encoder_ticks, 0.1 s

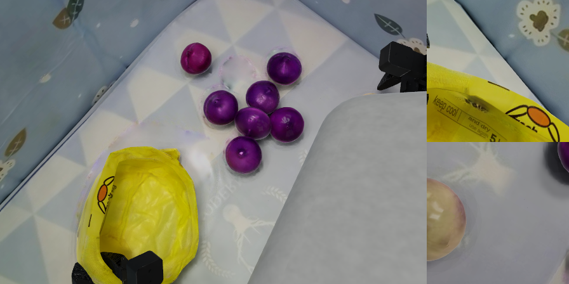R joints 57 -20 -33 -137 17 47 60, 126 -426 39, 24 14 -96, 50 -86 0, 92. L joints 35 31 -21 -141 -8 52 23, 333 225 85, 83 9 -55, -28 -78 -55, 44. Camera 170 56 871, 19 -20 -96, -73 -69 0
2694,1820,1672,491,2246,2582,2732,92,2442,2404,1804,445,1953,2641,2311,44

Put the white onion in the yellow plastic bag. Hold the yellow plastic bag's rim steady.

2686,1818,1683,503,2248,2579,2726,92,2433,2399,1807,457,1956,2638,2309,43
